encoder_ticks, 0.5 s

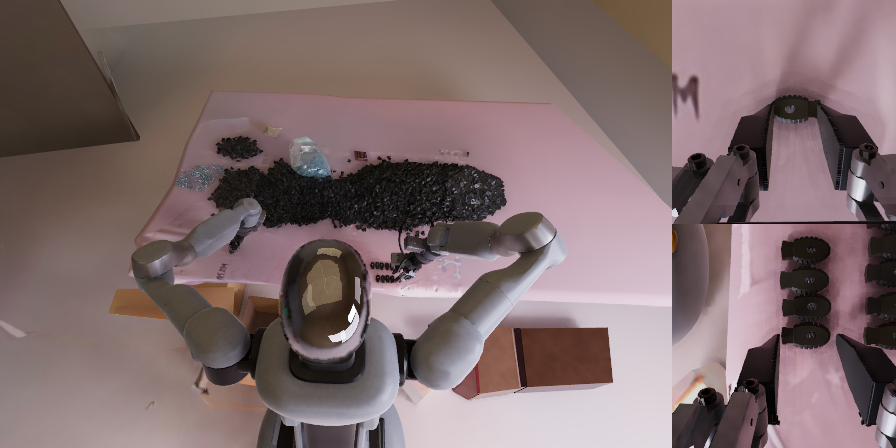R joints 44 47 -124 91 56 0 -33, 422 -211 19, -3 40 -92, 100 0 -3, 36. L joints -7 -43 63 -75 -151 -28 -81, 517 423 13, 4 40 -91, 100 -10 0, 29. Camera -196 -27 1273, 56 3 -83, 5 -100 0
2549,2581,643,3081,2686,2052,1669,36,1964,1563,2760,1190,331,1725,1132,29

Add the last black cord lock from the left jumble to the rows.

2604,2555,628,3103,2681,2045,1634,35,1914,1583,2759,1135,338,1716,1071,23
